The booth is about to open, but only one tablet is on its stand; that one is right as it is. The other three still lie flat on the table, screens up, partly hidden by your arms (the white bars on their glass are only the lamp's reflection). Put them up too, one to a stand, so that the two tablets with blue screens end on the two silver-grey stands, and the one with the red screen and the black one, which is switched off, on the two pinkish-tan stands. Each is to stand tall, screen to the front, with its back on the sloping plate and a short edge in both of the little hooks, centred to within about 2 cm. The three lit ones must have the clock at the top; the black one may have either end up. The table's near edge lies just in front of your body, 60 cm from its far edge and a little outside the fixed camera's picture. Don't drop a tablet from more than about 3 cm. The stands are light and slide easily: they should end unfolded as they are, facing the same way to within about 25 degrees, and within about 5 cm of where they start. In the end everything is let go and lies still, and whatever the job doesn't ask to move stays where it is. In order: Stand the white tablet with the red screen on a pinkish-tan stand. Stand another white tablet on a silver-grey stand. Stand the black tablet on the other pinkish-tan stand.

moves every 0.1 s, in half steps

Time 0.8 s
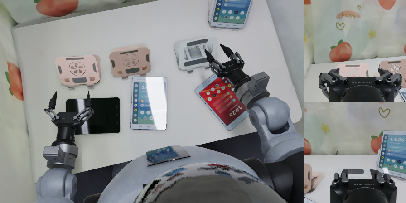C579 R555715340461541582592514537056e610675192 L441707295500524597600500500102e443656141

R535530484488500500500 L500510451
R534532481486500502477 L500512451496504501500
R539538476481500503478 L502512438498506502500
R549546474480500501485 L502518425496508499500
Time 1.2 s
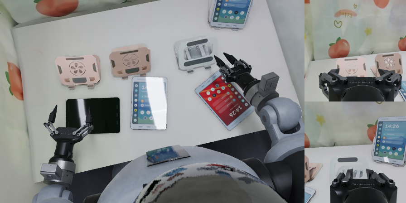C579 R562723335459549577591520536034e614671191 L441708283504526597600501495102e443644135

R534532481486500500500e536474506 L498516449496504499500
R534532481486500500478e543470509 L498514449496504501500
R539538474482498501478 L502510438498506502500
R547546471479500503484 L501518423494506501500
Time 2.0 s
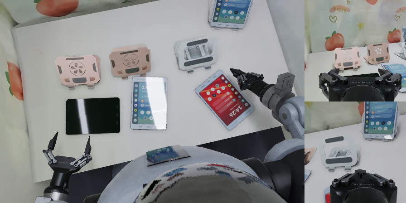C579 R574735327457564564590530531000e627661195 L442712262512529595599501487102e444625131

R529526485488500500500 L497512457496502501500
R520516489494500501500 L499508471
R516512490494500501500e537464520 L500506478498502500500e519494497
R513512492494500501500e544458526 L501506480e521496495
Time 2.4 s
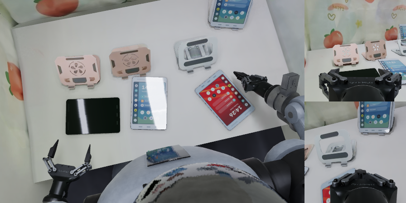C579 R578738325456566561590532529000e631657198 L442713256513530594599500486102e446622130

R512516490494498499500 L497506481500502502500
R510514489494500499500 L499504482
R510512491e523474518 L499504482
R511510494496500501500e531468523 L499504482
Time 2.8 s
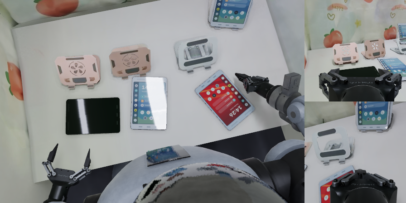C579 R580740324456568559590533528000e636652201 L442713253514530594599501485102e448620130

R510514488492498501500 L499504484498502500500e519496497
R507508493 L498504488e521502497
R504502499 L496502497
Re509488508
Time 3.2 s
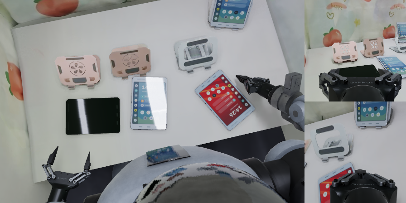C579 R581741323456570557590534528000e638650203 L442714251515531594599501484102e450620130

Re509488508
R500502498
R500504498
hold
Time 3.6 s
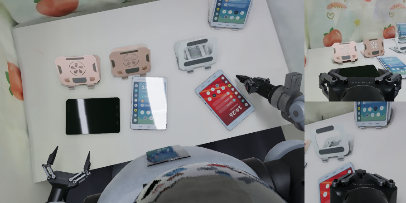C579 R581742323456570556590534528000e639649204 L442714251515531594599501484102e450620130

hold
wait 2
R498518498498506502500
R499536496493510503500
R495538495493506503500e504508515
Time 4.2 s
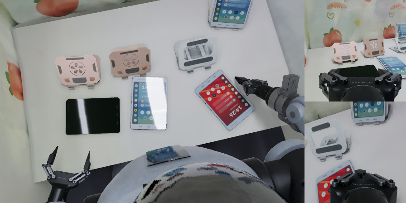C579 R581746322457571556590536524000e639651204 L442714251515531594599501484102e450620130

R496528499e511498520
R495518495
R491510490
R480504486500502502500
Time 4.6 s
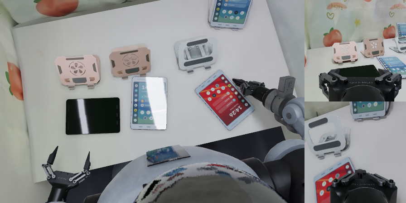C579 R579749321457571556590536523000e639651206 L442714251515531594599501484102e450620130

R468500483497504504500
R457500477493506507500e499498496
R450498471490506511500e500498498
R444500462490506511500
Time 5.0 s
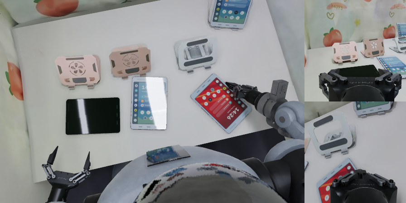C579 R572749317457571555589541517000e638652204 L442714251515531594599501484102e450620130

R441502456488508512500
R438500449487510514500
R442500450488510512500e489500480
R440500447488510512500e493496483
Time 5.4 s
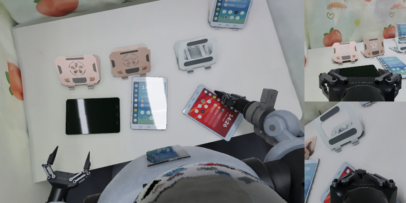C579 R561749308455572553587550506000e635653199 L442714251515531594599501484102e450620130

R438500445488508512500
R439500443486508512500
R441500443486510512500
R452498447488510510500
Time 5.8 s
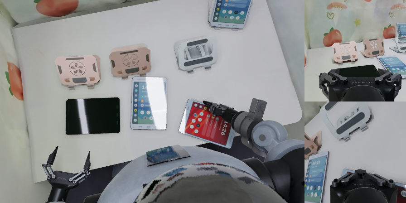C579 R550749298453573549583556496000e631654194 L442714251515531594599501484102e450620130

R462500449490508511500
R475500457491506507500e495486483
R480502462491504505500e498486488
R489492480
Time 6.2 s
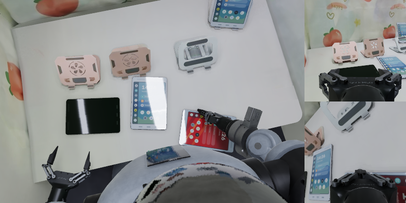C579 R545749291452574547580559490000e629652190 L442714251515531594599501484102e450620130

R497484495
R506472487503510509500
R515466474506518513500
R523472449505524517500
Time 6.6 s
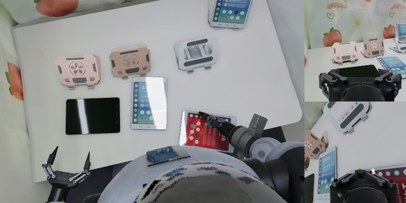C579 R546743287450568554574566485000e627644184 L442714251515531594599501484102e450620130

R525472445507528521500
R531484436505528521514
R533490437505530519508
R533494437505530519514
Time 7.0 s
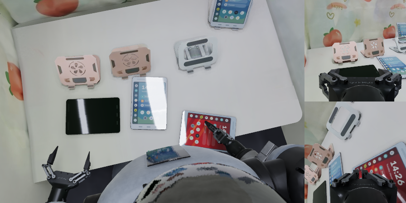C579 R551738277453556568558578476009e620631173 L442714251515531594599501484102e450620130

R529498434503530521507
R529500436505530521515
R529500436505530521511
R529504434505530519516
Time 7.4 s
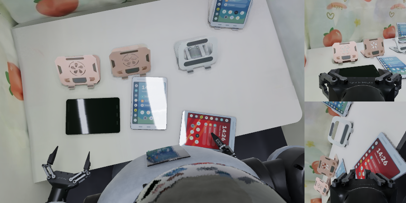C579 R556736266460545580539587470025e611625166 L442714251515531594599501484102e450620130

R529504434505530519511
R527510438505530519516e481502491
R523514447503526517511e496512499
R511514461502516512507
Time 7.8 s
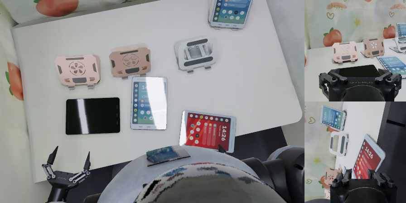C579 R561737256471537588521592468042e606625163 L442714251515531594599501484102e450620130

R511512471505514509500
R510510477505514509500e503522505
R510512479503514509500e514520511
R503510482503508507500
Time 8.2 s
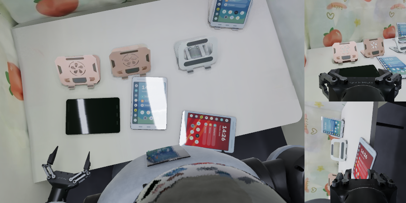C579 R564738251478533592512594469043e606628163 L442714251515531594599501484102e450620130

R502508488501506504500
R504508490501506504500
R506506491503506507500e514516511
R506508489501508506500e520520514
